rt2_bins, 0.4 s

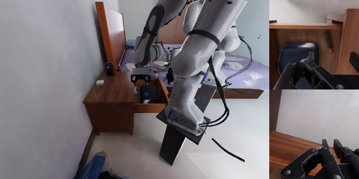R 261 -92 -41, 0 1 -100, -88 48 0, 20. L 311 290 68, 1 -1 -100, 71 70 0, 76. Camera -135 791 484, 59 -58 -55, -70 -71 0

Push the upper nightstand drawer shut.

0 153 153 124 131 123 124 197 128 128 128 128 128 128 38
